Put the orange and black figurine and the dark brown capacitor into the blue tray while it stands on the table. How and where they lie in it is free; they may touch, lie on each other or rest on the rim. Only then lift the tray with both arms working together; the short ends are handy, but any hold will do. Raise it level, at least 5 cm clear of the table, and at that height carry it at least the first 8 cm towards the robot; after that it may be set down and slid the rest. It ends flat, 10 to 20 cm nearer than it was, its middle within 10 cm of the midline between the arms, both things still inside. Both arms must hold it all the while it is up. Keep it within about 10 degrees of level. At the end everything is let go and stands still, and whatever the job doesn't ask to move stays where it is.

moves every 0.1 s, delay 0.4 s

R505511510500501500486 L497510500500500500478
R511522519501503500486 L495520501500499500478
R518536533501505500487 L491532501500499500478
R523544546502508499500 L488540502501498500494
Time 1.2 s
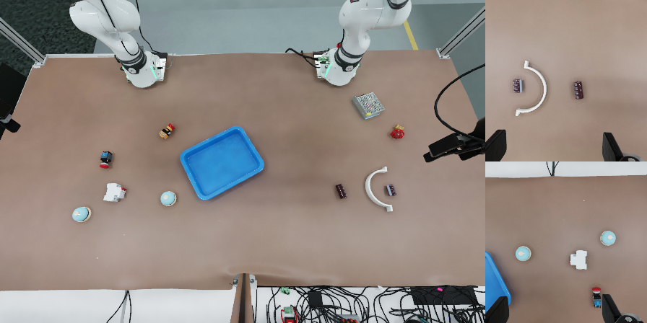C570 R368599306501598479400500498088e365566435 L625626299497600493400496493088e627570423

R527552559502510500500 L486547503
R528558568502512500500 L485550504501497499500
R528562572502514500500 L484556504501497499500
R527566574502515501500 L484559505501496499500
R526567572502516501500 L485562505501496498500
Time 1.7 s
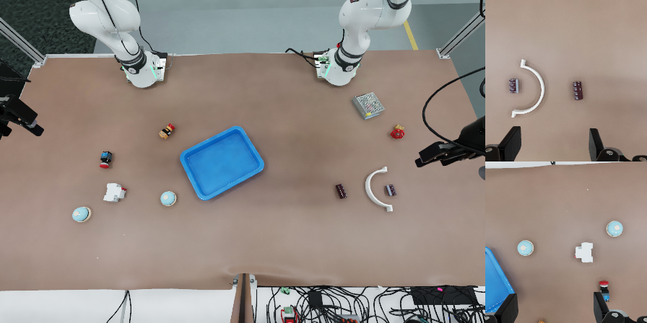C570 R375612313501599483400502503074e365564442 L623636299497600495400496492066e627570423

R525568570502516500500 L486563504501496498500
R524569567502517500500 L487563504501496497500
R524569564502517499500 L488563504501496497500
R525570561502517498500 L489563503501497497500
R526570559502517498500 L490563503500497497500
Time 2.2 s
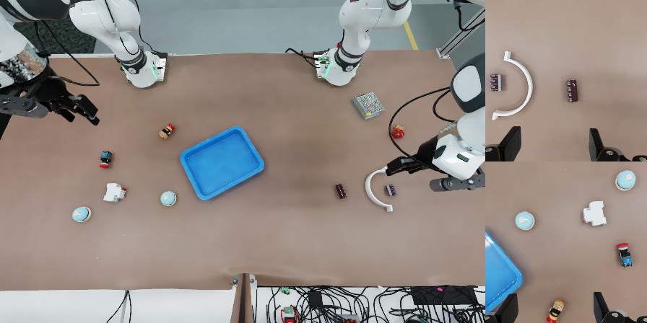C570 R387637336499599490402501520074e366562460 L616659300496600497401496488066e626571421

R524572555502517498500 L492560502500497497500
R523573552502517498500 L493557502500497497500
R520574547501516498500 L494552502500497497500
R518574542501514498500 L495547501500498497500
R514571533501512498500 L497541500
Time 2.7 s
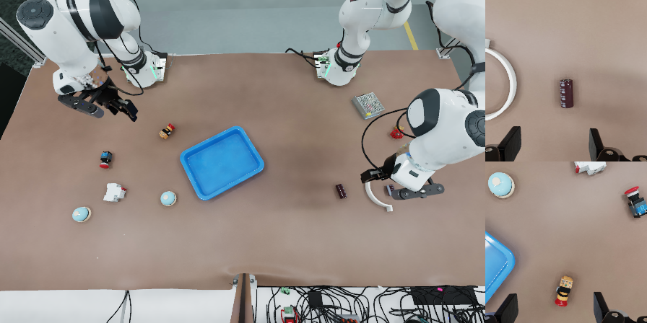C570 R397666357497600496408499539074e367563469 L611684301497600499401497483066e624575414

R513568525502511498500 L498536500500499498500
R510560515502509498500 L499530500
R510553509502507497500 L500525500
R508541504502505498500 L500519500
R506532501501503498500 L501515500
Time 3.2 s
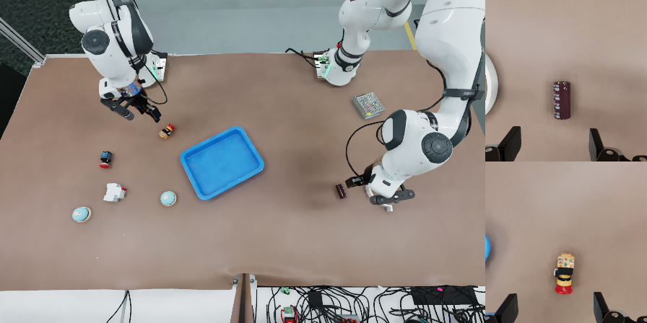C570 R403694373497600498415499553074e369563467 L609703302498600501402498481066e623580407

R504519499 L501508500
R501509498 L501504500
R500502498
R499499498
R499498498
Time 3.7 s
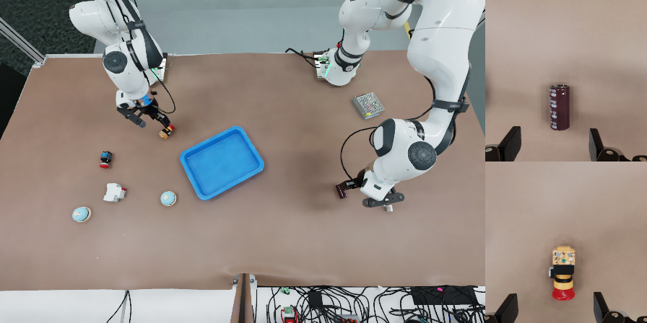C570 R405710376500600501417499556074e372563455 L608711301498600502402498480066e622584404

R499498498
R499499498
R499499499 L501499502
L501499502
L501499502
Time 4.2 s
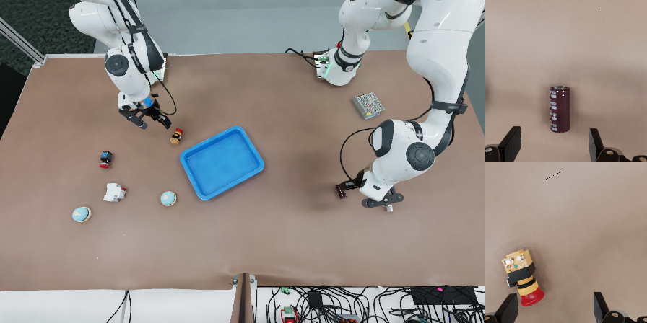C570 R406711375500600501418499557074e372563452 L609711301499600501402499480066e622584403

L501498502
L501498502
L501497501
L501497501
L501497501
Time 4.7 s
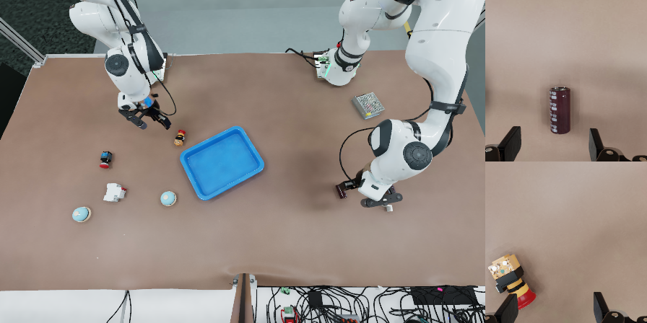C570 R406710375500600500418500558074e372563452 L608712301500600500402500480066e622584403

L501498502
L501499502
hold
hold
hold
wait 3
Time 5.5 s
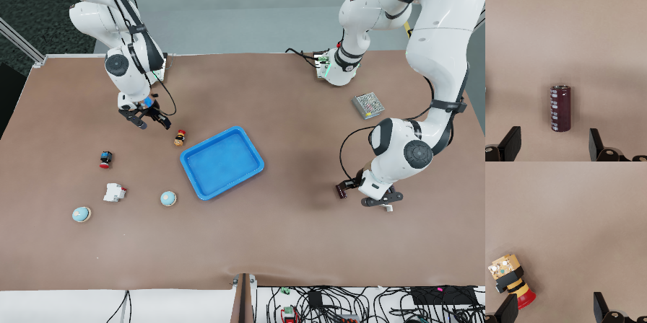C570 R406710375500600500418500558074e372563453 L609711302500600500402500480066e622583404

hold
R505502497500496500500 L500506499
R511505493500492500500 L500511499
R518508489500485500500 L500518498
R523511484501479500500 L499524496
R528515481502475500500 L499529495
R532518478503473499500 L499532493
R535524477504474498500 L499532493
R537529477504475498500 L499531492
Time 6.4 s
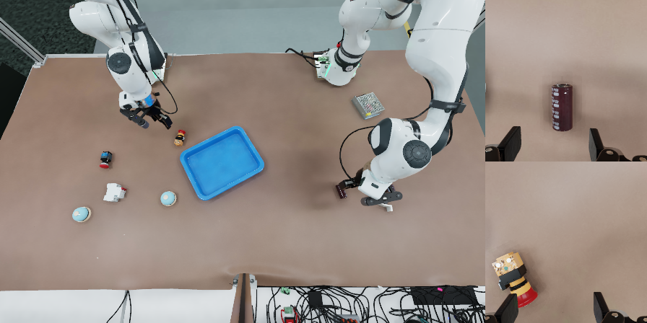C570 R407710374498600498413500549074e373563451 L609713303500600501402500480066e622584403

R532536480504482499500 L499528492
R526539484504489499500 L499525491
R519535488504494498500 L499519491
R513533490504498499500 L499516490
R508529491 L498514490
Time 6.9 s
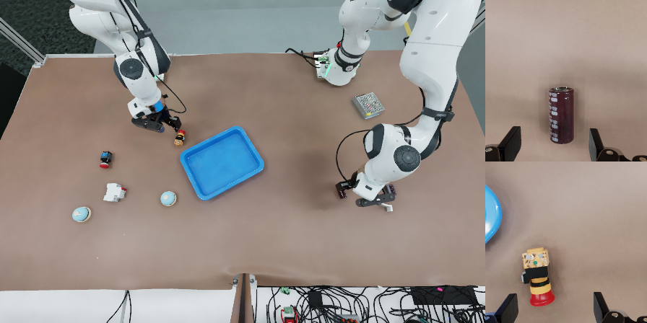C570 R416714369498600497402499522074e374565442 L609722303500600501402500480066e622587400

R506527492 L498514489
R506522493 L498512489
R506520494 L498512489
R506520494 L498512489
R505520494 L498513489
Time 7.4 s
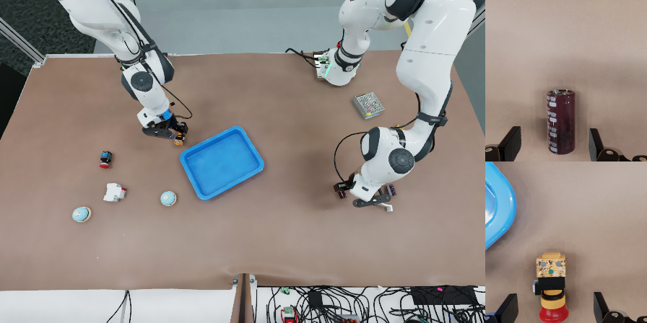C570 R419722367499600499401499517074e376568430 L609726303500600501402500480066e622589398

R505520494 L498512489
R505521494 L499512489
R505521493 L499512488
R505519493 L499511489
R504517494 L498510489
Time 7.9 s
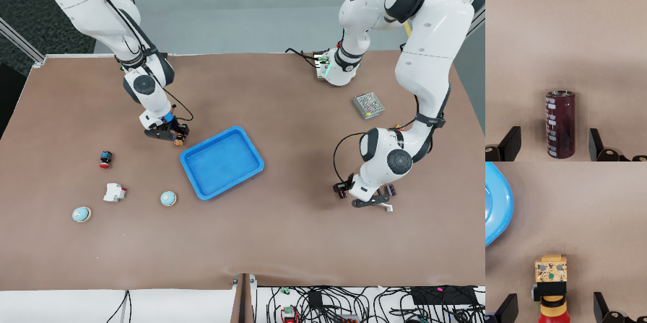C570 R420725367499600499401499517074e376570427 L609728303500600501402500480066e622590397

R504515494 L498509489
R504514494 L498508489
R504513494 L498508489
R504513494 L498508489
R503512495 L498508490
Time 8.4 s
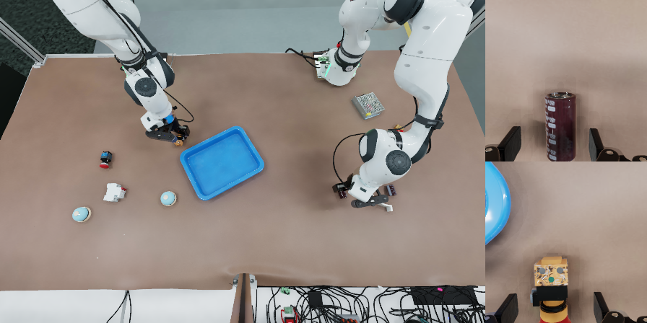C570 R420727367499600499401499517074e377571424 L609729303500600501402500480066e622591396

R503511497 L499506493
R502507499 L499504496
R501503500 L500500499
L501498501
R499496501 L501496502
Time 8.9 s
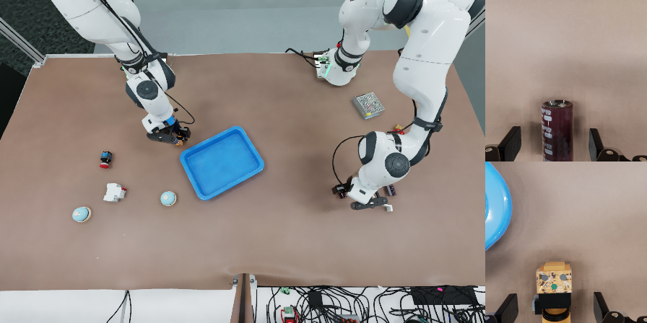C570 R421730366499600500401499517074e378572422 L609731301500600500402500480066e621593395

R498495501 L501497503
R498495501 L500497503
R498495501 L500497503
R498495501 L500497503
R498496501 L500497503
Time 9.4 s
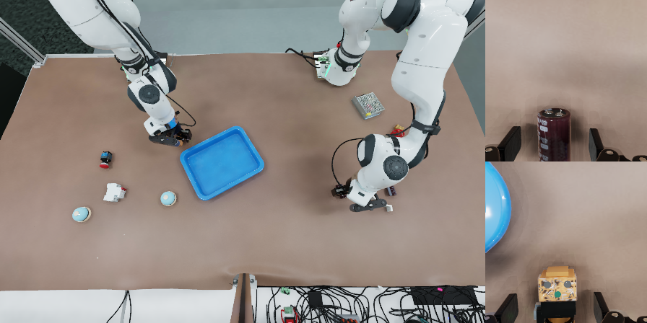C570 R421732365499600501401499517074e378574419 L609732300500600500402500480066e621594394

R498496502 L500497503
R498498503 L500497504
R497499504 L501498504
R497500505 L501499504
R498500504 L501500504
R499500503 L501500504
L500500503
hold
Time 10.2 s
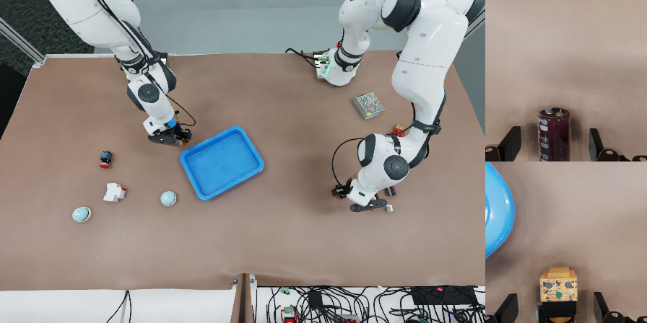C570 R421731365499600500401499517074e378573420 L609731300500600500402500480066e621594394

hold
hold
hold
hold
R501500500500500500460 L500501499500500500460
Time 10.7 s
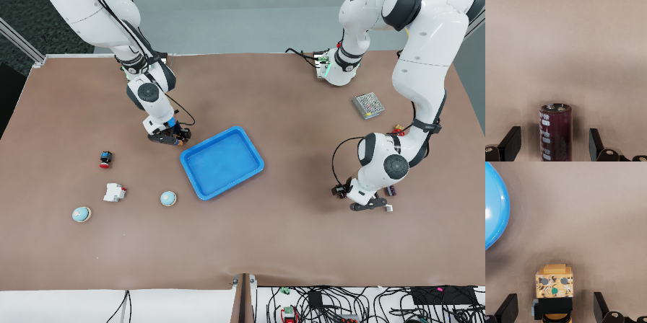C570 R421731366499600500401499517074e378573421 L609731301500600501402500480066e621593395

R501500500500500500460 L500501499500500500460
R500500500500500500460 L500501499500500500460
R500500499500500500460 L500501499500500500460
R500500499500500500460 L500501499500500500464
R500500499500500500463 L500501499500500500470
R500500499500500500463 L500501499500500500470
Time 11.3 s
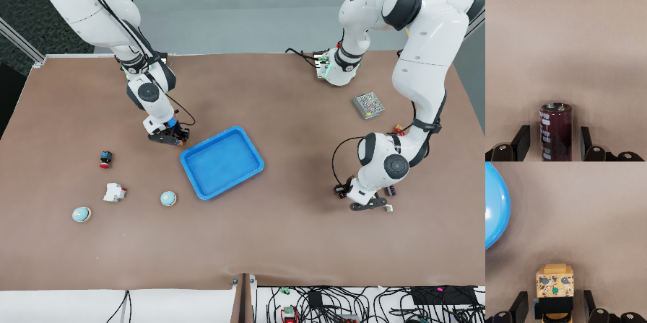C570 R421731366499600500401499517041e378573421 L609731301500600501402500480036e621593395

R500500499500500500463 L500501499500500500470
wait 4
R500494499 L500490499
R500488499 L500479499
R500479499 L498461500
R500472499 L496445501
R501466498500498498490 L482433507500498501490
R502462498500494497490 L469428513499497502490
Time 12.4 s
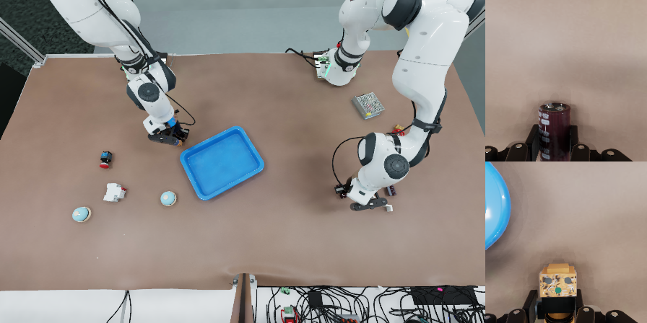C570 R421730366499600500401499517038e378572422 L609731301500600500402500480030e621592396

R504459495501490497490 L445441524499496503490
R507458492501488496490 L428457534499495503490
R515459483501485496490 L416477541500494504490
R523461474501482495490 L412491543500493505490
R532471465502480494490 L413498542500493505490
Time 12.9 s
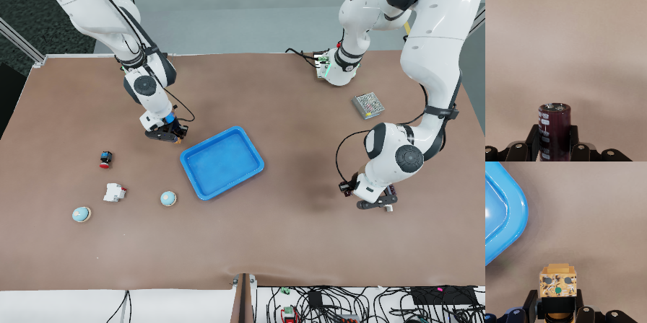C570 R422719364499600500401499514038e376569430 L603710301500600499403500478030e619585403

R539480459503479493490 L415499538499492506490
R544492455504478492490 L416498536498491506490
R548502453505477491490 L416496534498491506490
R549511452505478491490 L416495534498491506490
R548515451505479492490 L415495534498492506490
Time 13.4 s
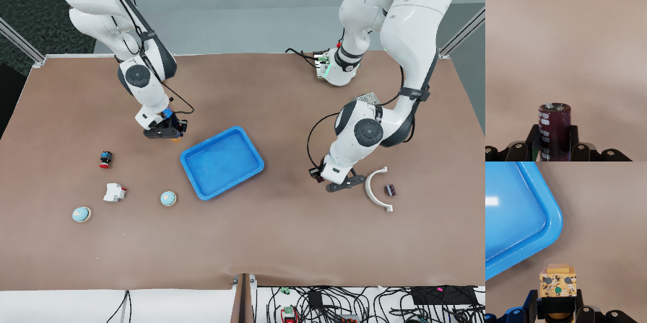C570 R428704357501600499400501492038e376567435 L569705315498600499405497470030e612579411

R545517452505481493490 L415496532499492506490
R542517453504482494490 L414498530499493506490
R538518457503485495490 L414501526499493505490
R535519461503486496490 L414505522499494505490
R531521466502490497490 L420511517499495504490
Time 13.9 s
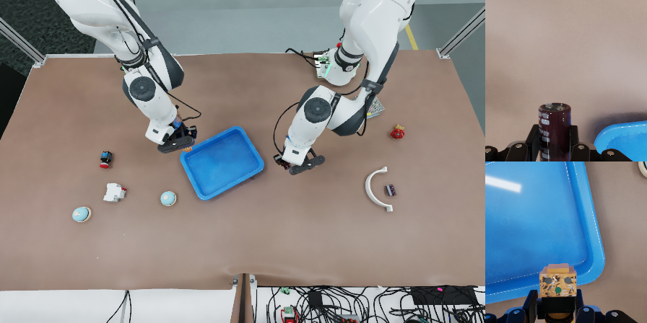C570 R442702343508600502406508467038e378572423 L537704329493600496409492459030e602579415

R528522469502492497490 L426515514499497503490
R523523474502495498490 L438519508499498502490
R519524477502496498490 L447520504
R514523480501497499490 L460518500
R511522483501497499490 L468516497
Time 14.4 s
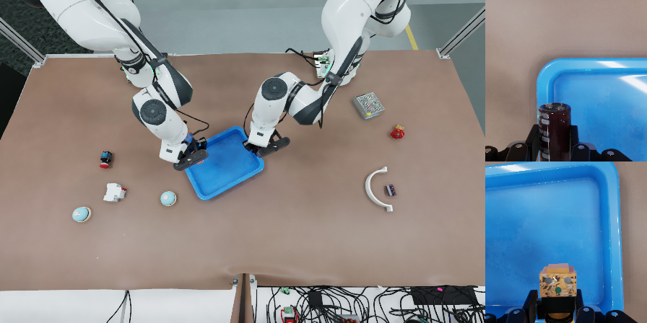C570 R453705332510599505411512455038e380580410 L508705343490599494413488453030e593583417

R508518487 L479510493
R506515489 L486505492
R504512491 L491501491
R503511491 L493499492
R503511492 L493499493
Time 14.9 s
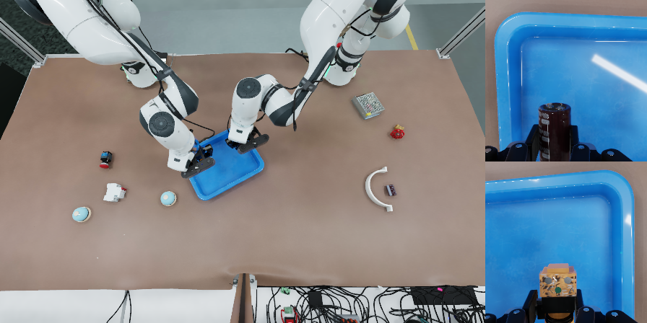C570 R457709327512599506412513454038e382586405 L494712347489599494413488452030e585589415

R503511492 L493500493
R503511493 L494501494
R503509495 L495502496
R502505497 L497502498
L498501499
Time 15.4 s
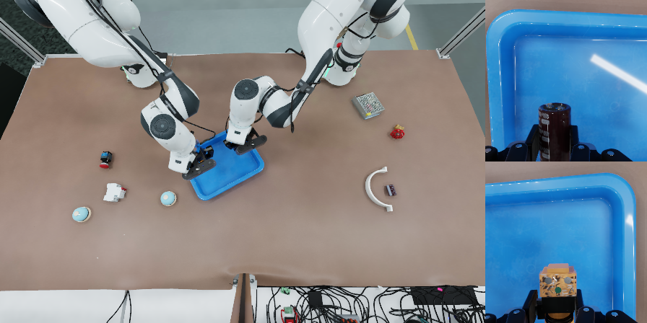C570 R458710326511599506413513453038e383587403 L493711346489599494413487452030e584590414

R500498500
R499496501
R499497502
R498497502
R498498502 L502499501
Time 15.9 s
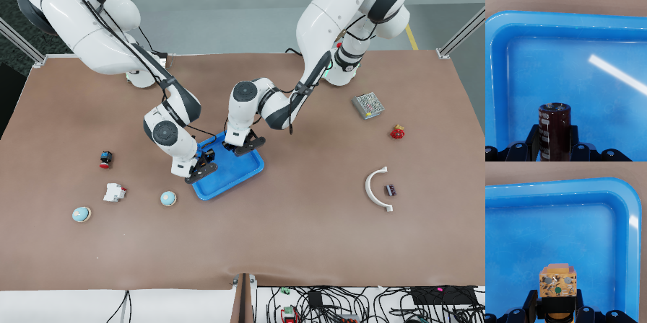C570 R459713325512599507413514452038e384590401 L492712344488599494413487452030e583592414

R498498502 L502499501
R498498502 L502499501
R498498502 L501499501
R498498502 L501499501
R498498502 L501499501
R498499502 L501499501
R498500502 L501499501
R498501503 L501499501
R498501502 L501499501
R499501502 L501499501
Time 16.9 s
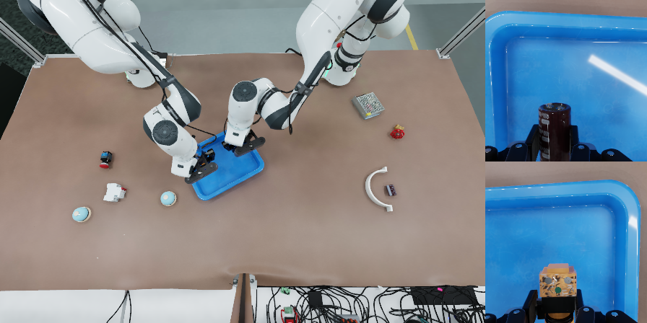C570 R459712325512599507413514452038e384589401 L492712344488599493413487452030e583592414

L501499501
L501499501
R500508499 L501508501
R500517499 L501517501
R501526498 L501528501
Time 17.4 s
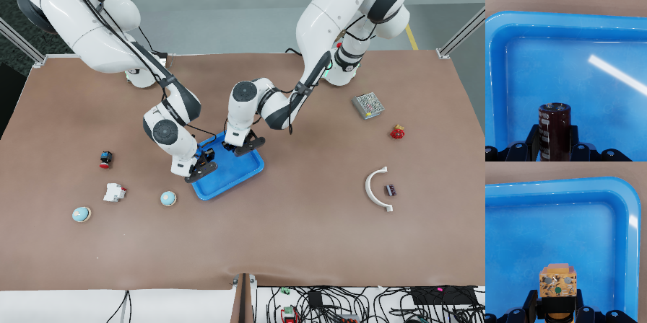C570 R458712325511599507414514452038e384589402 L492712344488599493413487452030e583592414

R503532498 L500534500
R505529497 L499532499
R507528496 L498529498
R508525495 L497525498
R508523494 L497521497
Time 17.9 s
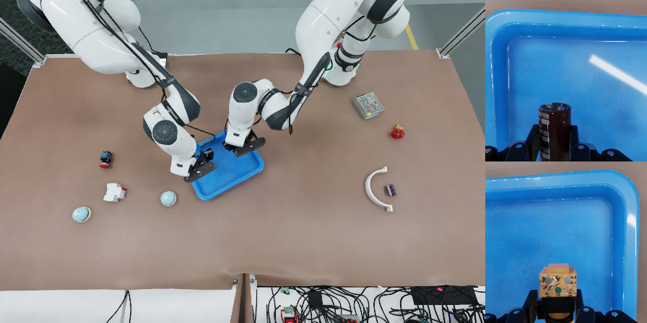C570 R456716326511599507413513452038e384590401 L493716345489599494413487452030e582593413

R508518494 L496516497
R508516494 L496515497
R508515494 L496514497
R508516493 L496515496
R508516493 L496515496
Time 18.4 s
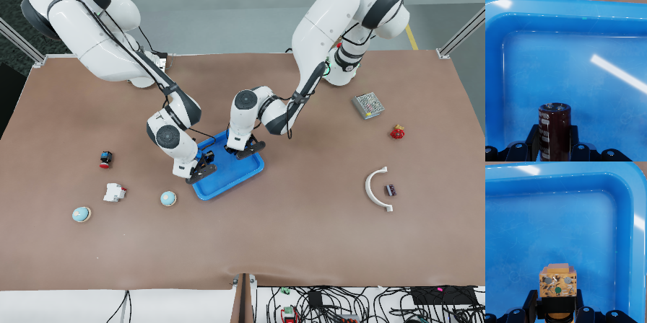C570 R456723327511599508413513452038e384592399 L493723345489599494413487452030e581596411

R508517494 L496515496
R508517493 L496515496
R508514493 L495513496
R508512493 L495510496
R508510493 L495508496
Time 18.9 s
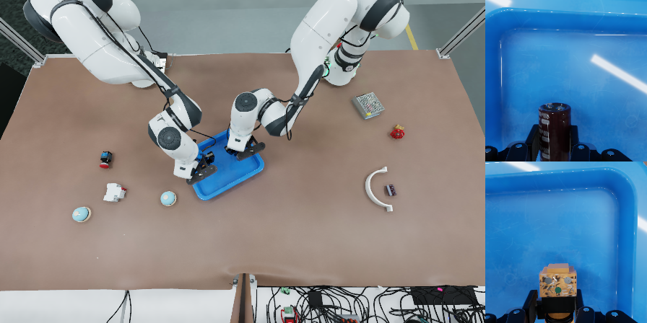C570 R456725327511599508413513452038e385593398 L493726345489599494413487452030e580597411

R508509493 L495507495
R508508493 L495507495
R508508493 L495507495
R507506494 L495506496
R505504495 L496505497
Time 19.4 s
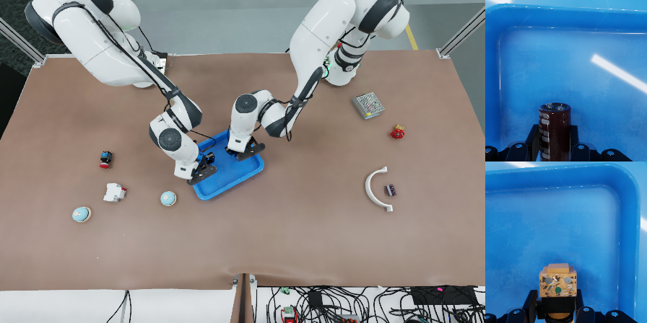C570 R456727327511599507414513452038e385595397 L493728346489599494413487452030e579598410

R502501497 L497503498
L498501499
R499499501
R498499502
R498499502 L501498500
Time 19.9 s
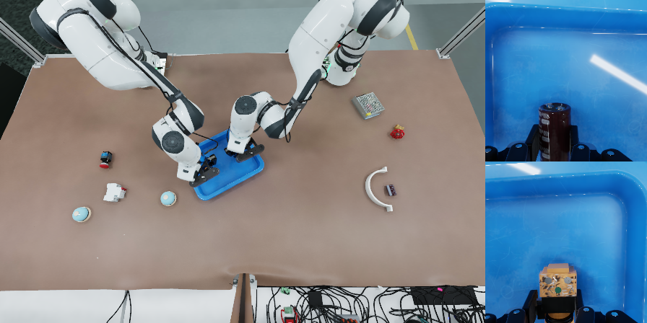C570 R458729325512599507414514452038e386597396 L492730345488599494413487452030e579600410

R498498502 L502499501
R498499502 L502499501
R498499502 L502499501
R498499502 L502499501
R498499502 L502499501
R498499502 L502499501
R498499502 L502499501
R498499502 L502499502
R498499502 L502499502
R498498502 L502499502
R499498502 L502499502
R499499502 L502499502
R499499502 L502499502
R499499501 L502499502
R499499501500501500523 L501499502500501500530
R499498501500501500523 L501498501500501500530
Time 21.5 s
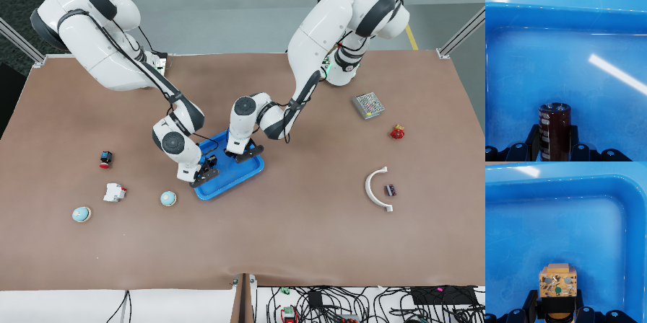C570 R458729325512599507413514452038e386597396 L492730344488599493413486452030e578600409

R499494501500500500523 L501494501500501500530
R499491500500500500515 L502490501500501500523
R498485500 L503485502500501500511
R497481499 L504481503
R495477498500500498500 L506477505500501501500
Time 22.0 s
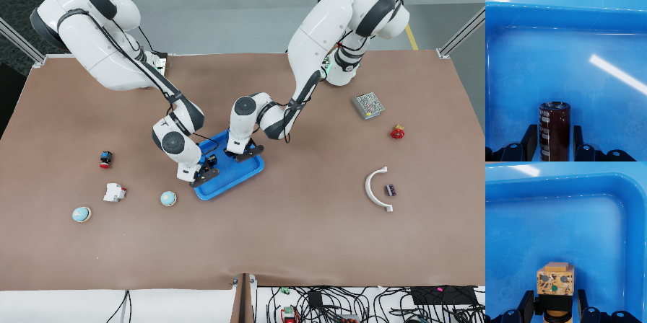C570 R458729325512599507413514452057e386597396 L492729344488599493413486452049e579600410

R493474498501500497500 L508473506
R486474495503500495500 L516473510500501503500
R481475493504500493500 L523473514499501505500
R473482489505499491500 L533480519499500507500
R468489486506499490500 L539487524498501508500
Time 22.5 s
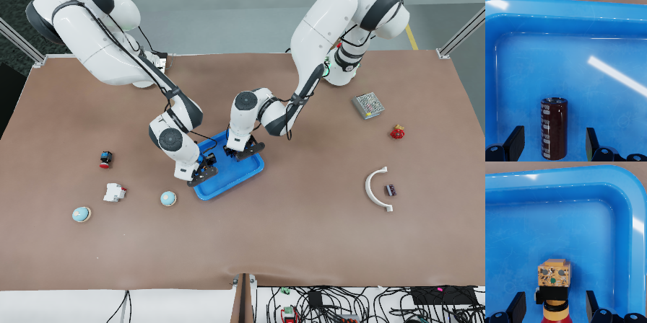C570 R456722323510599506413512452060e384593398 L492722344488599492413485453060e581595412

R467498486506499489500 L542495527499501508500
R470503486505499489500 L542501528499501508500
R485504491504499491500 L528501521500501506500
R498514496503499492500 L517510514500501505500
R509522499502499493500 L505516507500501504500
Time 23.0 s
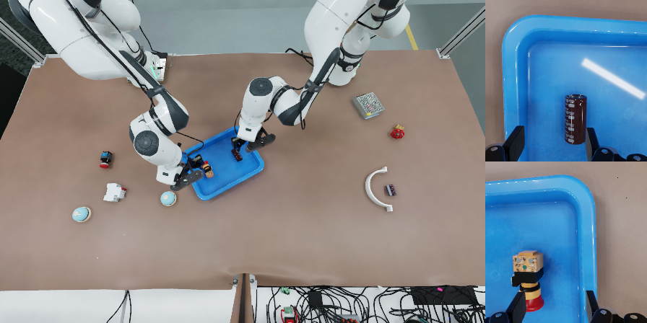C570 R443715318514599509413517454060e377590399 L503715349483598488414479453060e589585417

R515522501502498493500 L498516503501501504500
R518524499501499493500 L492518498501500503500
R519523497501499494500 L488519494501500503500
R519522497500499494500 L486520492500500503500
R517517496500499494500 L486518491500500503500
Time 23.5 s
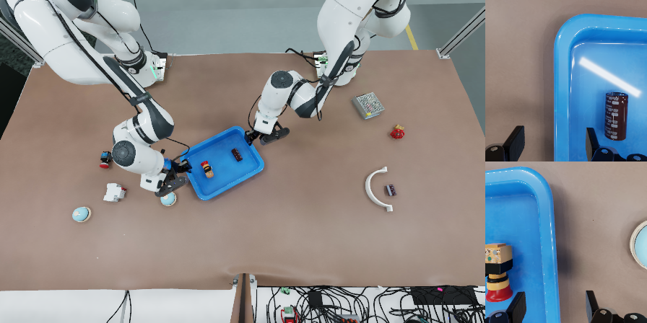C570 R435718317517598512413520454060e373591397 L513718356480597487415476454060e594580420

R516515494499499495500 L485517490
R514514494499499495500 L484515489
R514515494499499495500 L483514487
R513515494500499495500 L483514487
R513516494500499496500 L483514487
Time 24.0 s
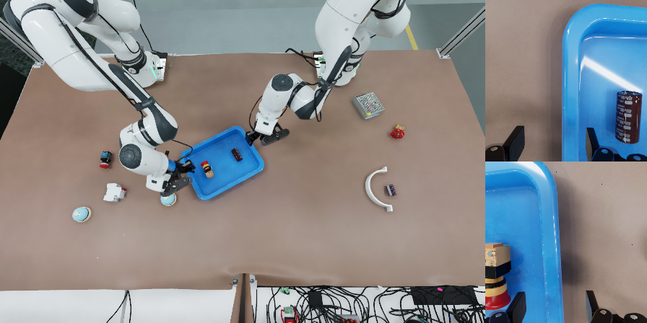C570 R437723318518597513414522454060e373593395 L513723357480597488415476454060e593582418

R513516494499499496500 L484515487
R512513492499500496500 L485513488
R511511492499500496500 L486511488
R510509492499500496500 L486509489
R509508491499500496500 L487507489
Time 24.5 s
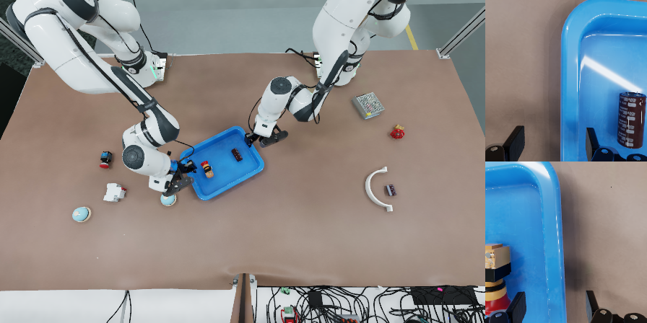C570 R438726319519597513414523454060e373594394 L512726356479597488415476453060e591583417

R509508492499500496500 L489506491
R509508492499500496500 L492505494
R509508493500499496500 L495503497
R508505494500499497500
R506502495
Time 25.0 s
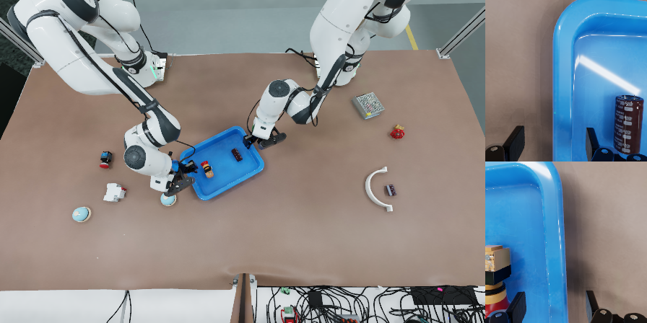C570 R439727319519597513414523454060e374595394 L510728354478597487415475454060e589586415

R504500496 L502497501
R502498498 L502497501
R500498500 L502497502
R499498501 L502497502
R499499502 L502497502
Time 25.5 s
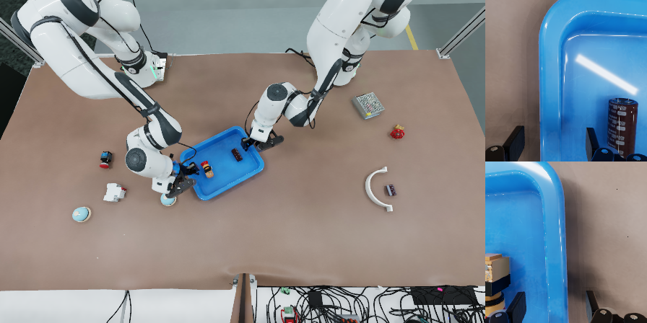C570 R441729317522597512415525453060e374597392 L508729353477597487415474454060e588588414

R499499502 L502497502
R499499502 L502497502
R499499502 L502498502
R499499502 L503498502
R499499502 L503499502
R499499502 L503500502
R498499502 L503500502
R498499501 L502500502
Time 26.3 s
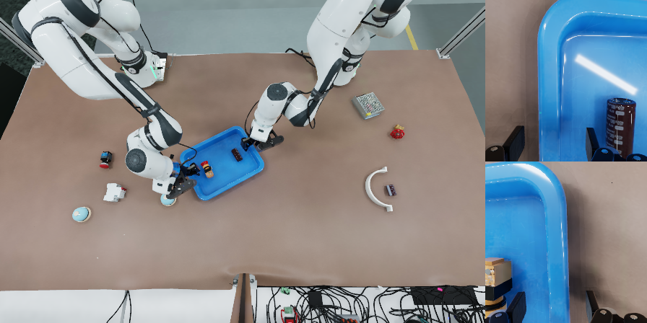C570 R441729316523597512415526453060e374598392 L508728353477597487415474454060e588587414

L502500501
hold
hold
hold
hold
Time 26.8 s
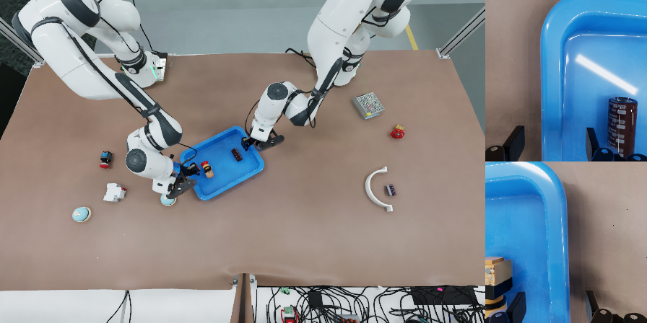C570 R441729317522597512415526453060e374598392 L509728354477597487415474454060e588587414

R499499501500500500460 L500500500500500500460
R499499501500500500460 L500500500500500500460
R500499501500500500460 L500500500500500500460
R500499501500500500460 L500500500500500500460
R500499501500500500472 L500500500500500500470
R502499502500500500481 L498499499500500501481
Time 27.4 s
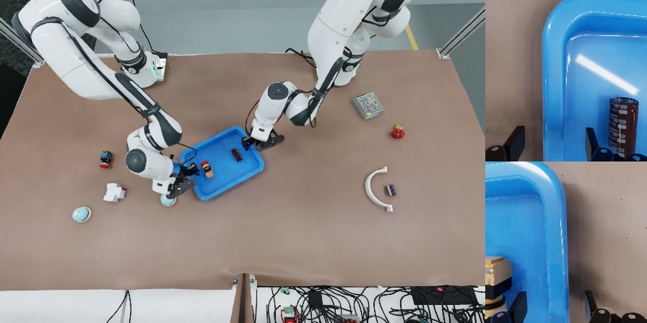C570 R441729317522597512415526453043e374598392 L509728354477597487415474454044e588587414

R502499502500500500481 L498499499500500501481
R502499502500500500481 L498499499500500501481
R502499502 L498499499
R502499502 L498499499
R502499502 L498499499
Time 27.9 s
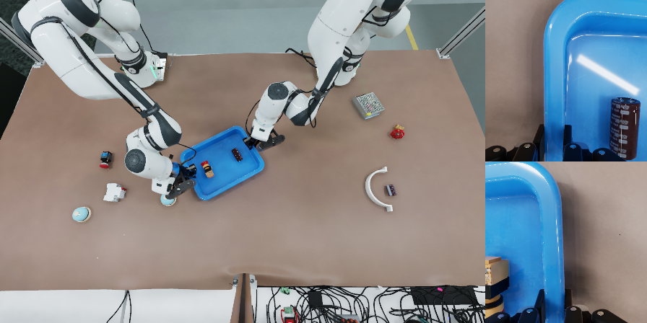C570 R440729316522597512415525453019e374597393 L509729354478597488415475454019e589586415

R502499502 L498499499
R502492502 L498492499
R502485502 L498484499
R502474502 L498474499
R502467502 L499466499
R503460503 L499457500
R503455504 L500451501
R504452511 L501447507
R505450516 L502445513
R508463530 L505459526
R510476541 L507472537
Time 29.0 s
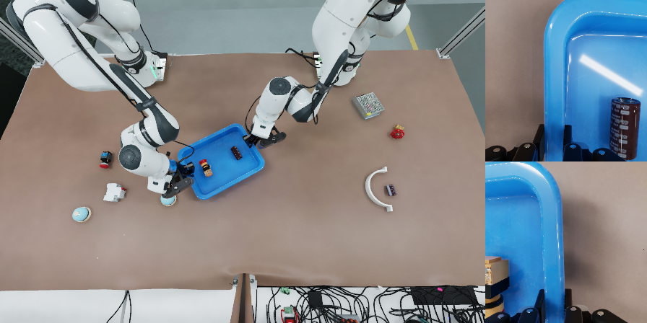C570 R440718315521597512415524453019e374592397 L509718353477596487416474453019e593581419

R511489545 L508485541
R511497548 L508493545
R511499547 L507496546
R511498544 L506497544
R511498544 L506498544
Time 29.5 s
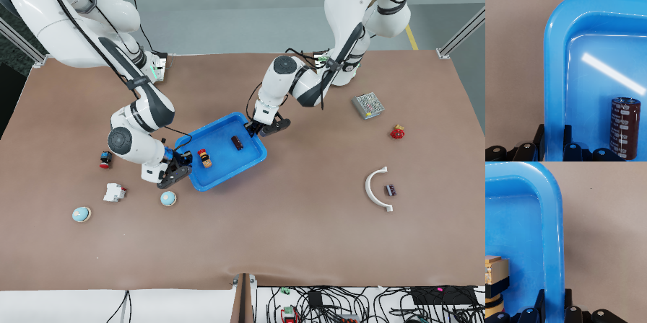C570 R442704325521597513416525452019e374583406 L511704362477597488415474454019e599573428

R511498544 L506498545
R511498541 L505498541
R510509535 L505509535
R509520528 L504520529
R507519517 L502520518
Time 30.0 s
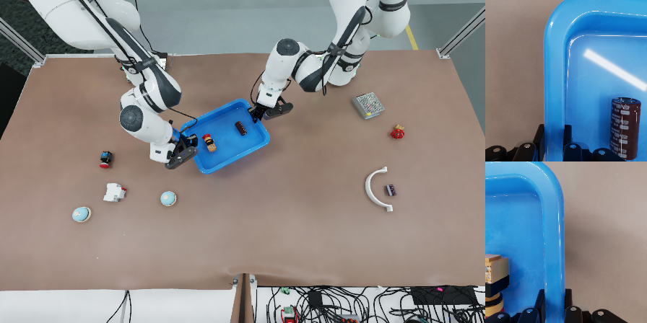C570 R446706343521597514416525452019e375576414 L515705379478597489415475454019e603569436

R505528507 L499528508
R502533498 L496533499
R502529492 L495529494
R502532490 L495532493
R503532488 L495531493
